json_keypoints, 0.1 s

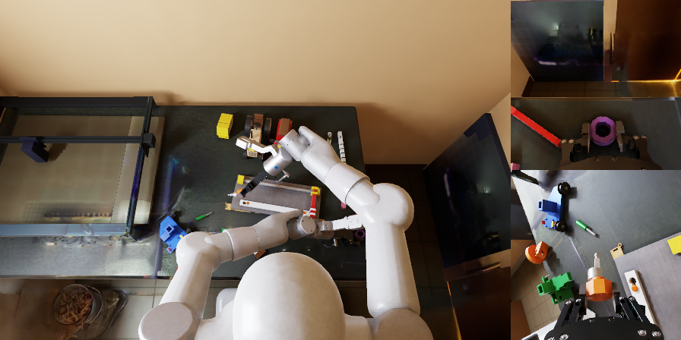R 451 94 117, -32 64 -70, 67 -37 -64, 30. L 332 -309 15, 6 -86 -50, -100 -7 0, 33. Camera 36 52 1191, 42 0 -91, 0 -100 0
{"right": {"points": [489.2, 17.4, 200.6, 434.6, 103.4, 132.6, 467.9, 84.9, 100.6]}, "left": {"points": [324.5, -205.3, 75.0, 305.1, -310.9, 15.2, 358.0, -307.3, 15.1]}}

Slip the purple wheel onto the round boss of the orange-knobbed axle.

{"right": {"points": [489.1, 17.4, 200.7, 444.5, 97.9, 123.0, 457.9, 90.4, 110.2]}, "left": {"points": [325.7, -205.4, 77.0, 322.8, -309.8, 17.1, 342.7, -308.4, 17.1]}}
